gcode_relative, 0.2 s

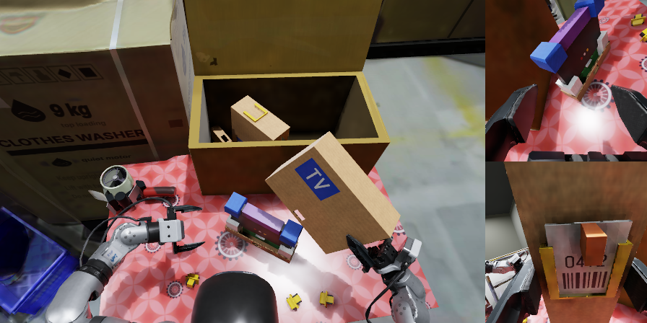R 242 -250 270, 66 63 40, 75 -60 -29, 72. L 283 115 175, 29 -88 -38, -90 -12 -41, 79. Camera 3 0 899, 55 1 -83, 0 -100 0

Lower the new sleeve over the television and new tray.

T1 G91 G1 X4.3 Y18.3 Z8.0 A-5.8 B-1.6 C5.7 S31.1
T2 G91 G1 X0.0 Y0.0 Z0.0 A-0.1 B0.2 C-0.1 S79.8
